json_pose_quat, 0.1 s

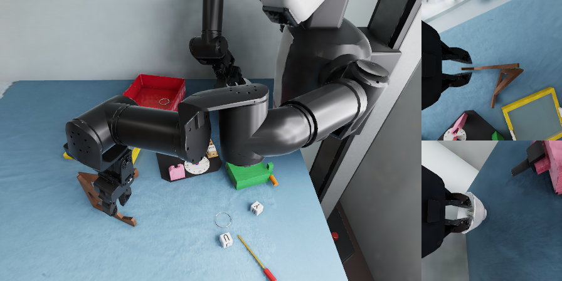R 169 -392 50, -35 -51 -78, 89 -45 -11, 26. L 573 286 75, 19 -11 -98, -49 -87 0, 24. Camera 315 703 724, -1 -73 -68, -100 1 0
{"right": {"position": [0.169, -0.392, 0.050], "rotation": [0.126, 0.796, 0.509, -0.303], "gripper": 0.026}, "left": {"position": [0.573, 0.286, 0.075], "rotation": [0.027, 0.962, -0.251, 0.107], "gripper": 0.024}}

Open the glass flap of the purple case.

{"right": {"rotation": [0.126, 0.796, 0.509, -0.302], "gripper": 0.027}, "left": {"gripper": 0.025}}
